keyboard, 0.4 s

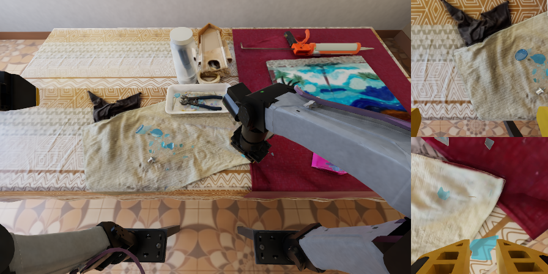R 124 477 182, 10 99 1, 69 -6 -72, 17. L -390 248 211, -1 89 46, 100 1 0, 93. Camera 552, -1 89 45, 100 1 0

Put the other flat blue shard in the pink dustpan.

R> d104 r1 s4 x5
